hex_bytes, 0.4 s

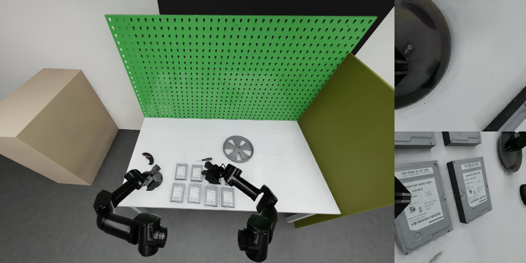R 41 1220 519, -69 68 24, 33 0 95, 0. L -347 1277 478, 23 95 23, 71 0 -70, 5. Camera 1299, 0 79 62, 100 0 0

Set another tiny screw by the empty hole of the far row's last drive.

800800800800800800FFF7E98147597F28087FBFFF
